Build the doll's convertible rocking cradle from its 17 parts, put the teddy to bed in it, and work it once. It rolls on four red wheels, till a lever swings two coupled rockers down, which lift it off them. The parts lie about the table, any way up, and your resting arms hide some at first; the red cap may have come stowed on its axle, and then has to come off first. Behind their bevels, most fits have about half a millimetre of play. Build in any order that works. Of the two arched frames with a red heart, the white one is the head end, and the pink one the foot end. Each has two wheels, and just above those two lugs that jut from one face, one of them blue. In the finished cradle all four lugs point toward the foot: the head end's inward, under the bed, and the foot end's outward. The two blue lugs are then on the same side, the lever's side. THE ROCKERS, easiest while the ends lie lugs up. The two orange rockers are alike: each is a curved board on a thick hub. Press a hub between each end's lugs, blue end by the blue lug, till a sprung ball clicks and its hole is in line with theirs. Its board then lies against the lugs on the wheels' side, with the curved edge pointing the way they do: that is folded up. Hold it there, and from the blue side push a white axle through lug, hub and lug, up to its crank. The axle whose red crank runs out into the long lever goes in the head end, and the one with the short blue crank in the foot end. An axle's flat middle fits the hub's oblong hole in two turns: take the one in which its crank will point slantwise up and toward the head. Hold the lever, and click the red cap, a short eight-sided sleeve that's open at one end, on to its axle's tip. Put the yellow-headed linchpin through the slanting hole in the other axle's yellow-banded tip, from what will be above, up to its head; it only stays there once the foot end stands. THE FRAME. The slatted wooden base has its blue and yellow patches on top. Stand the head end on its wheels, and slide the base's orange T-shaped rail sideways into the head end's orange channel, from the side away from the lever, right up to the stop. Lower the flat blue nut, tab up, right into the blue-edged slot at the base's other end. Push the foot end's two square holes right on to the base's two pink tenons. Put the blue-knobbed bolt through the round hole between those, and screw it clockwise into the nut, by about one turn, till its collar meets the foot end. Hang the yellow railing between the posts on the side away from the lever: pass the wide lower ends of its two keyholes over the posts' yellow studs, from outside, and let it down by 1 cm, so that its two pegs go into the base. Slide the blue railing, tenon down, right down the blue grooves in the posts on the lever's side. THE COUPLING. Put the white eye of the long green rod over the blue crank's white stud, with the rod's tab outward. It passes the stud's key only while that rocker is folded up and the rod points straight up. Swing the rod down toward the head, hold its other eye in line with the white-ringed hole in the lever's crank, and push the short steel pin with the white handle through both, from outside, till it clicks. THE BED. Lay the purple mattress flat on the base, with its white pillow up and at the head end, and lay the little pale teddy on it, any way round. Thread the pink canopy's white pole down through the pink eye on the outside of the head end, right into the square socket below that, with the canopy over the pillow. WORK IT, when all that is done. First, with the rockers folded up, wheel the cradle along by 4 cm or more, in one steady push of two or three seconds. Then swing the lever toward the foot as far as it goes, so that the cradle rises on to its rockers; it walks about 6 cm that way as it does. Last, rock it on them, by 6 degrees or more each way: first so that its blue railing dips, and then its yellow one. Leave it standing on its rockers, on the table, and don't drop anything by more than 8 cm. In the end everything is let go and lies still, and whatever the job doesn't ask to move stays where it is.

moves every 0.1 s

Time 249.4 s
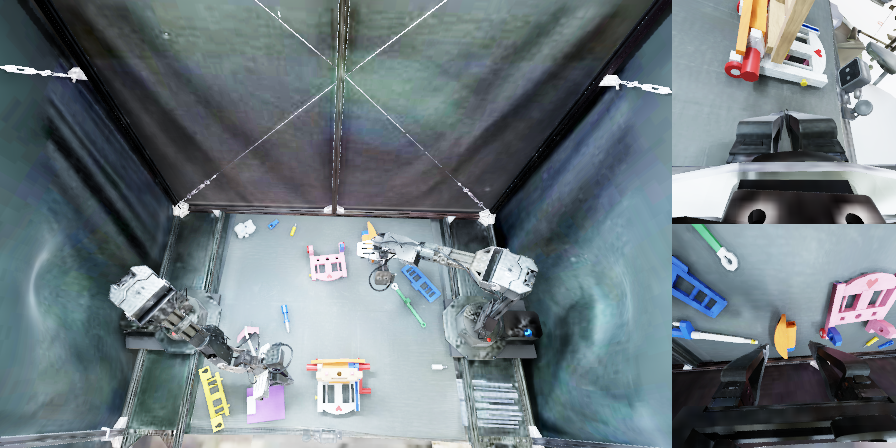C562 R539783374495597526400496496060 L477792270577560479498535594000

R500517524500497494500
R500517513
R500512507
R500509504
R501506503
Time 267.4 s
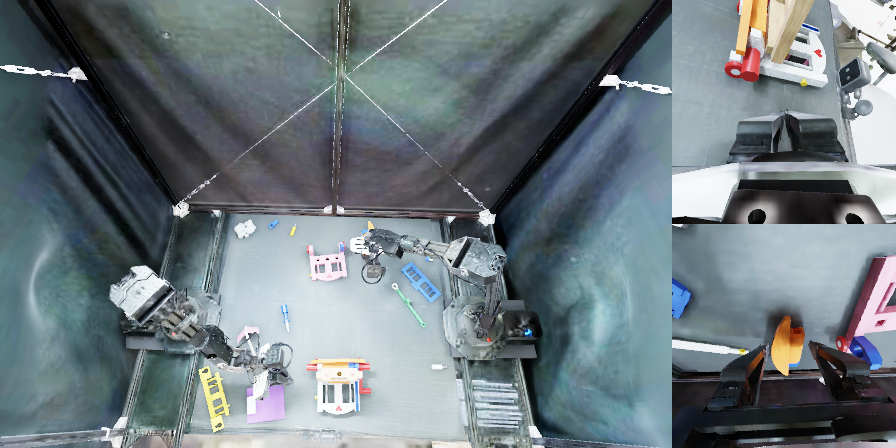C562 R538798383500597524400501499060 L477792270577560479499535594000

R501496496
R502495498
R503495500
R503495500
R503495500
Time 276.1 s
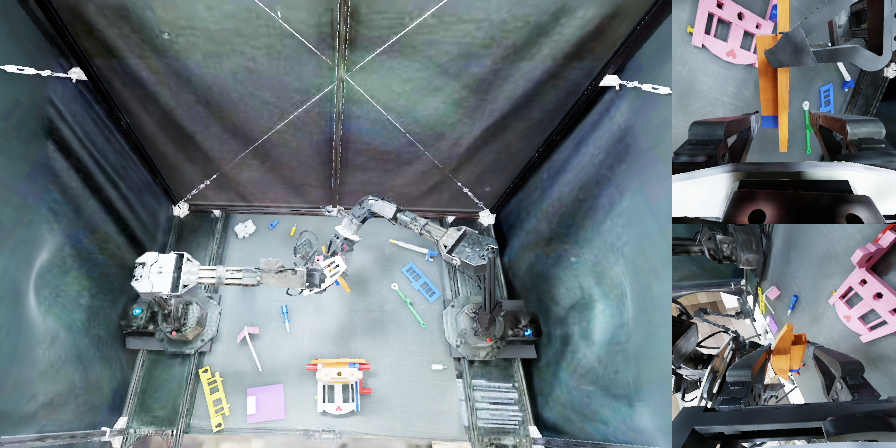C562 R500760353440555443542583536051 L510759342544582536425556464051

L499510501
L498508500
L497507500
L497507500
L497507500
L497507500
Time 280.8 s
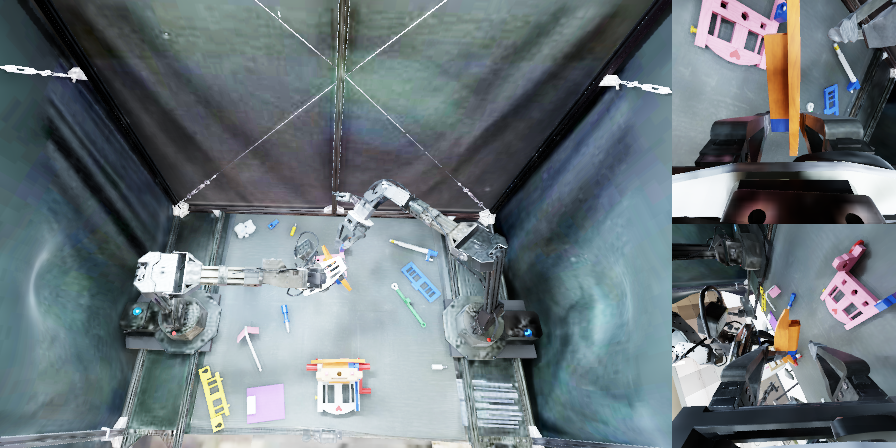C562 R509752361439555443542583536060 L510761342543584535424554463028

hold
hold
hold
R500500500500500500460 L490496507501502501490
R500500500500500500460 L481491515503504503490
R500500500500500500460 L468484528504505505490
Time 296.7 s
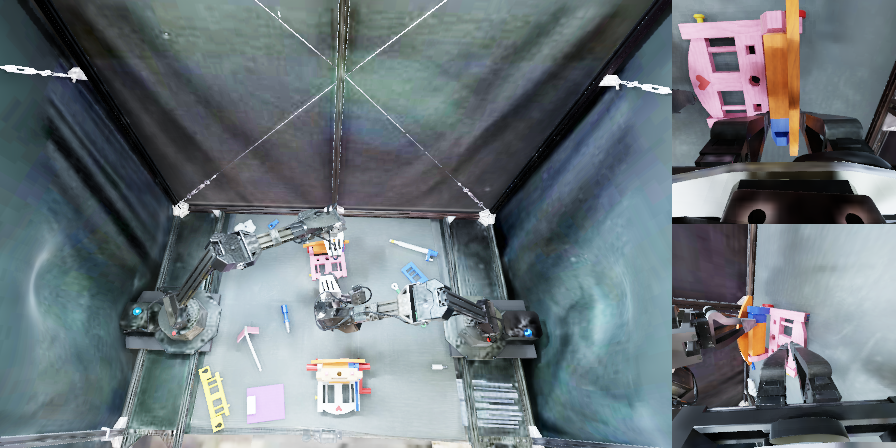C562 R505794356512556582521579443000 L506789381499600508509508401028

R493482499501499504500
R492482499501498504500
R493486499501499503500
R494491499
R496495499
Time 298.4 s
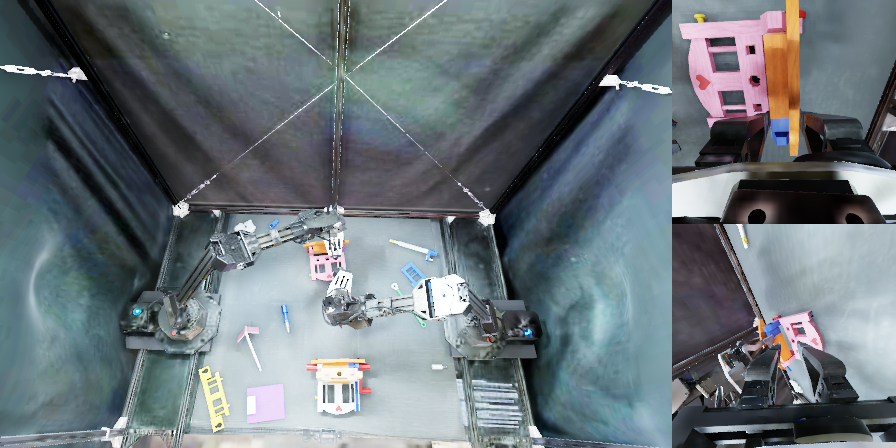C562 R512784356511562578462575446023 L506789381499600508509508401028

R551492505497541541500
R554495503498543540500
R555497501498543539500
R556500499499544537500
R557503497499546536500
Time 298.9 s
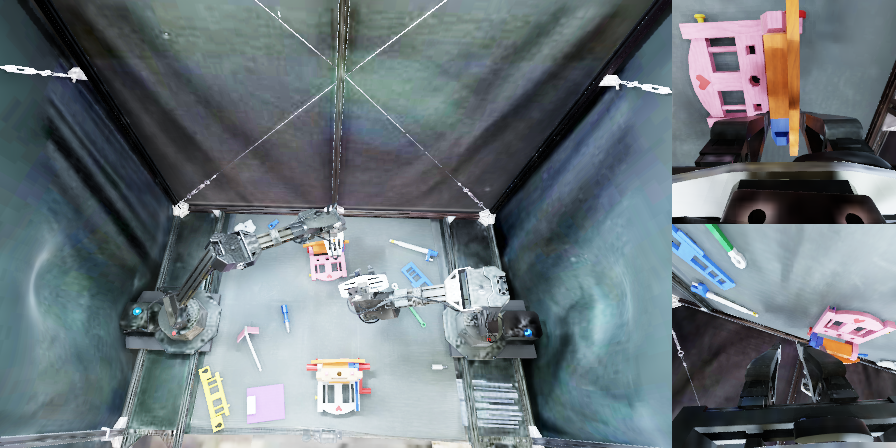C562 R533779356515572568404526494023 L506789381499600508509508401028

R559505495500547535500
R559506494500548535500
R559509492500549533500
R559512490501550532500
R559515488501550530500
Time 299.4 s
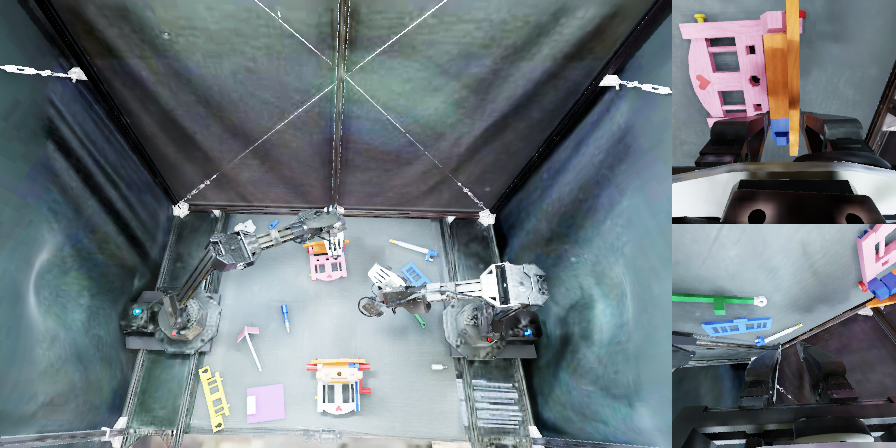C562 R557778353518580557428471563023 L506789381499600508509508401028

R558516486501551530500
R555518486501553527500
R552520487501554525500
R546520491500554522500
R540520494499554520500
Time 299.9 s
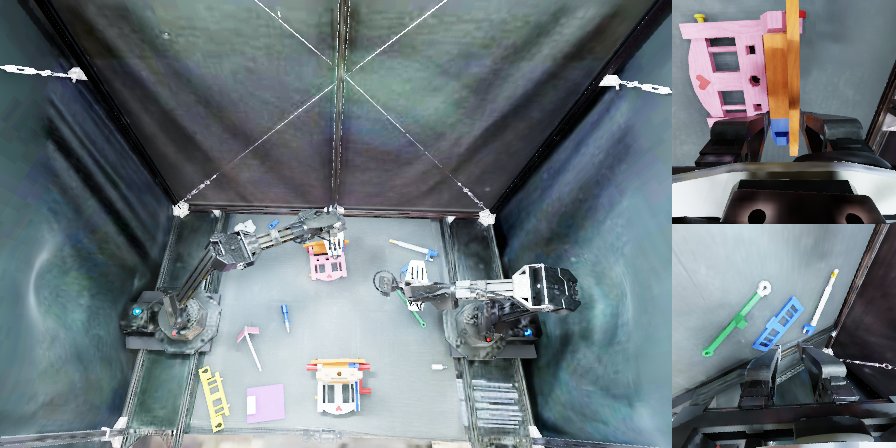C562 R577782348521587544512453587023 L506789381499600508509508401028

R533519499497555518500
R528519503495556517500
R522517505495557517500
R518515507495558516500
R515513508496558516500
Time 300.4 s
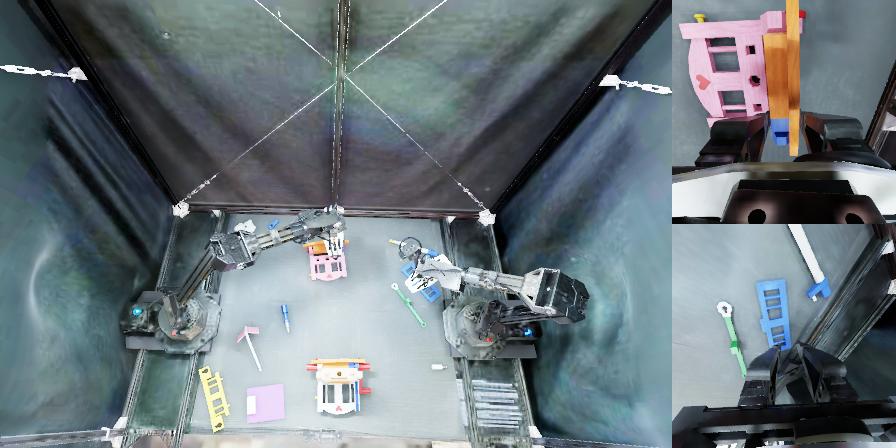C562 R585786351521595522584471545023 L506789381499600508509508401028

R513513509496558515500
R511510511497558515500
R510510513496559515500
R510508516497559515500
R510506519497560515500
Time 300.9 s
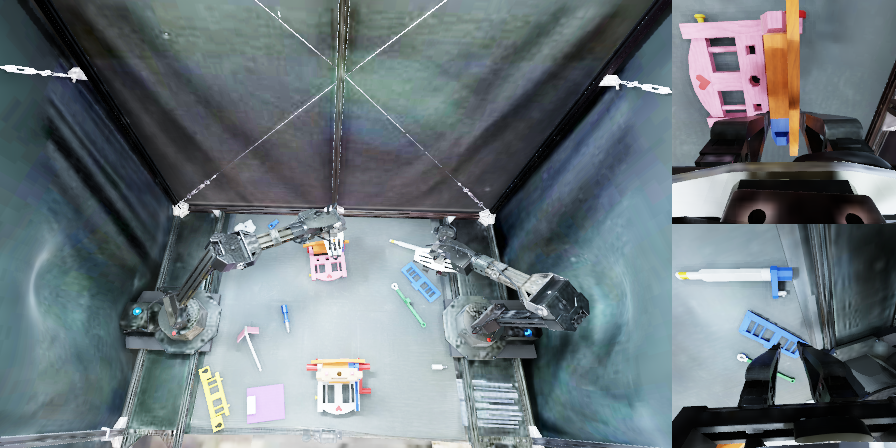C562 R590787357508599507592496461023 L506789381499600508509508401028

R511503522497560515500
R512502524497560515500
R514500528497559515500
R516499530498559515500
R520497532498559516500
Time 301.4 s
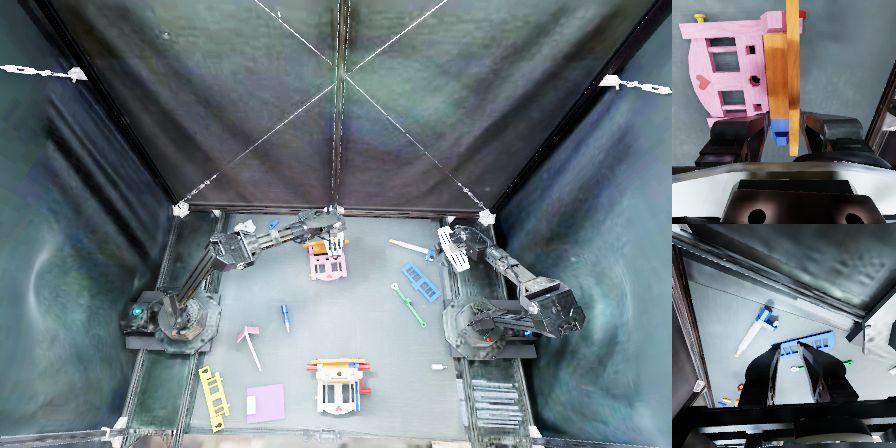C562 R596786368489599507526510404023 L506789381499600508509508401028

R523496533499559516500
R519502528499547513500
R513510521498533510500
R504517512498518506500
R501520505497510503500
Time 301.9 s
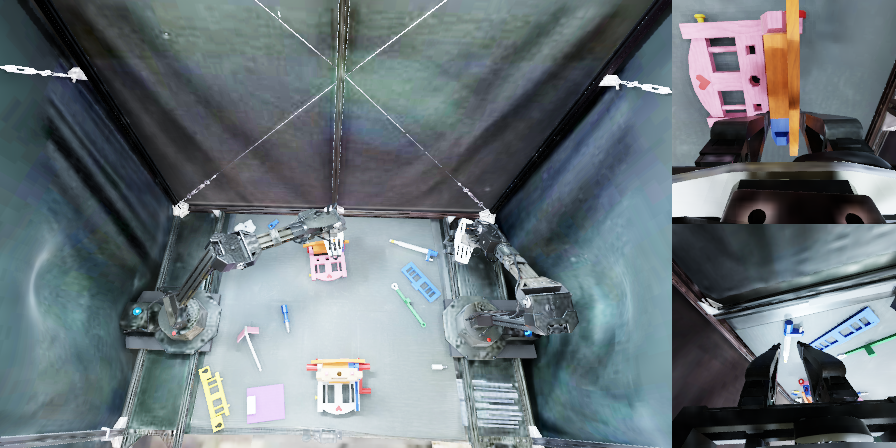C562 R602785379480596518473513404023 L506789381499600508509508401028

R500518499496505501500
R500516496495504501500
R500514495495503501500
R501513494495503501500
R501513494495503500500
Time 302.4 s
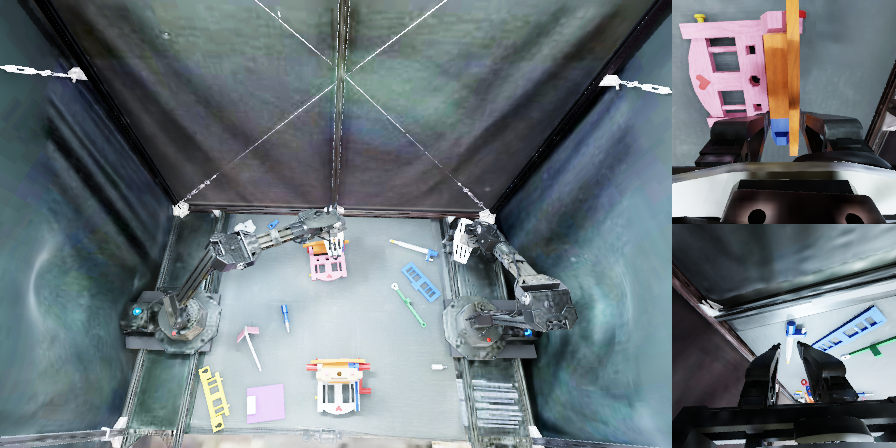C562 R602786380480596518472512405023 L506789381499600508509508401028

R501513494495503500500
R500509496497502501500
R500505497
R501503499
R501502499
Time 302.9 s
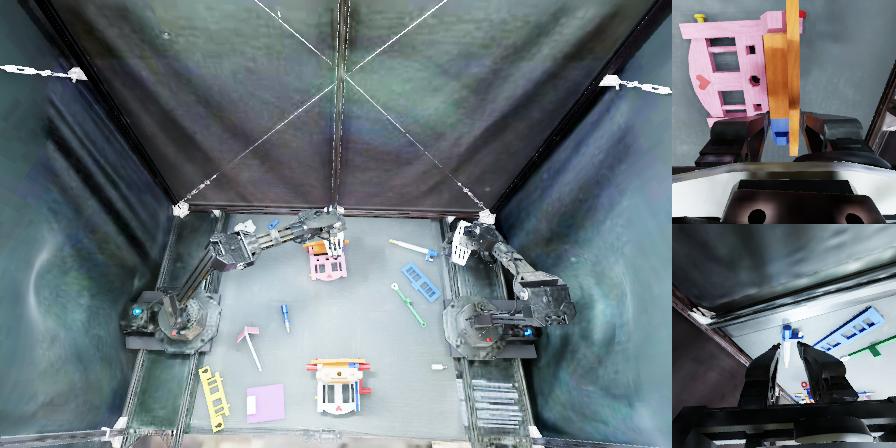C562 R602789378480597515469509405023 L506789381499600508509508401028

hold
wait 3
R498507502
R497516503
R495523504
R493526504
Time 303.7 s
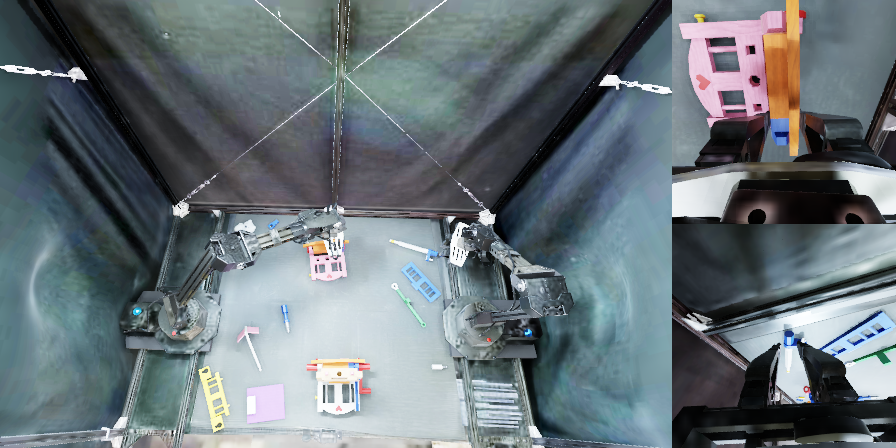C562 R601795379480597516469509405023 L506789381499600508509508401028

R493522503
R494517502
R495512501
R496510500
R496508499
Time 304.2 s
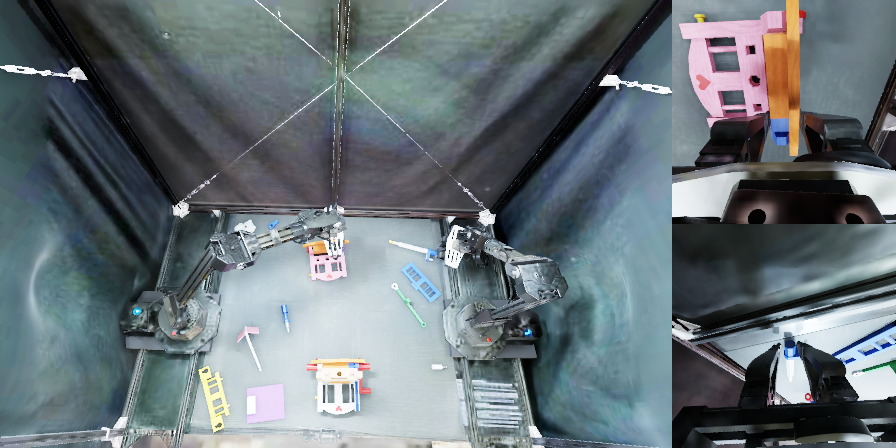C562 R600801381480597516468509406023 L506789381499600508509508401028

R497505499
R497502499
R497501499
R497501499
R497500499
R498500499
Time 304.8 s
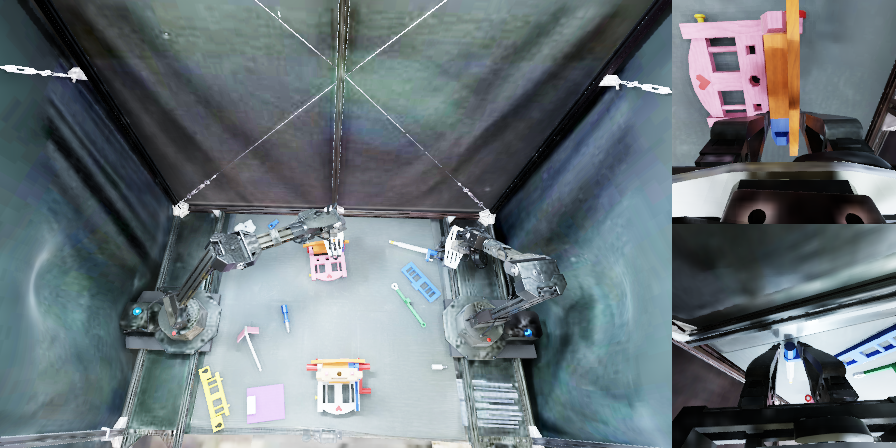C562 R599802381480597516469509405023 L506789381499600508509508401028

R498500499
hold
hold
hold
hold
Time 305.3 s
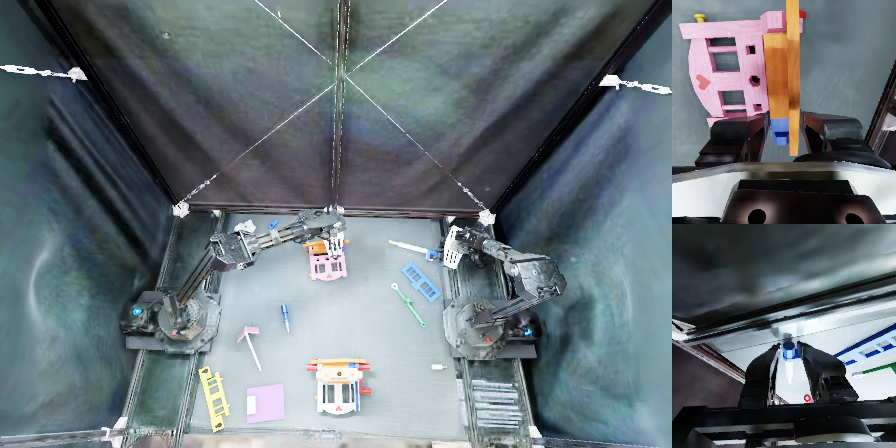C562 R599802380480597515469509405023 L506789381499600508509508401028

R500500500500500499477
R500500500500500500477
R500499500500500500483
R500499501500501500483
R501500500499501500483
R500489500
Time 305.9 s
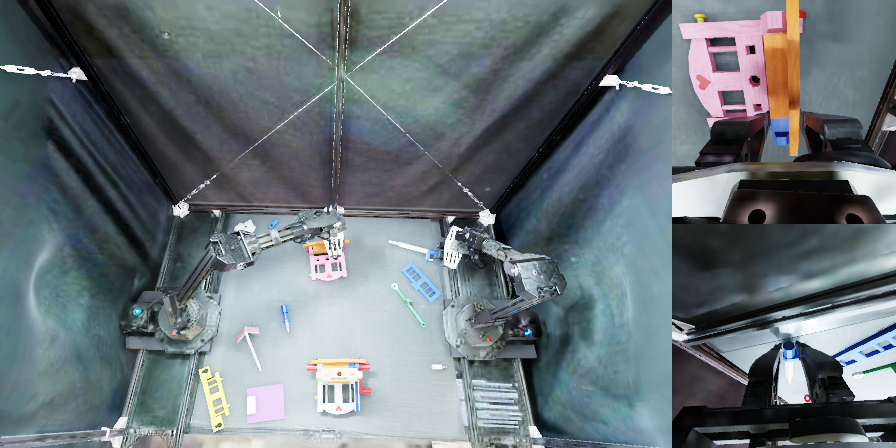C562 R599802380480597515469508405018 L506789381499600508509508401028

R501478500
R495470507505497499490
R489467515511495498490
R469478524522489498490
R453488531531484499490
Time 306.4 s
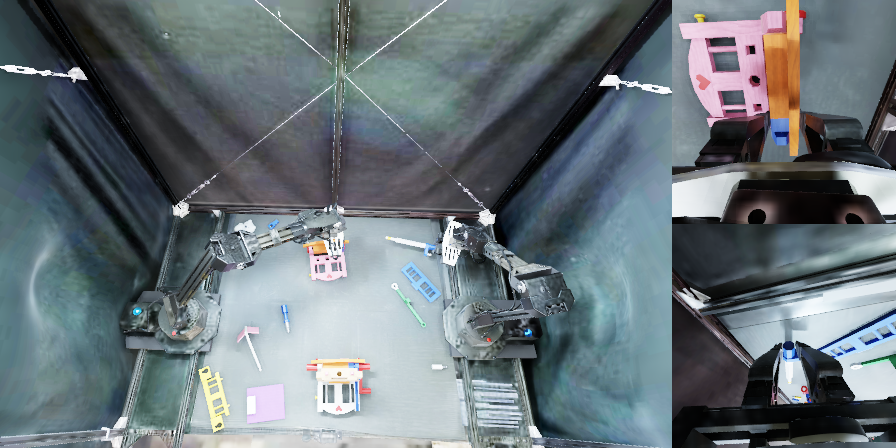C562 R593793384480594528477523405018 L506789381499600508509508401028

R444497527534482500490
R444502520532483502490
R447503510530484503490
R450502504530484503490
R461500499529486499490
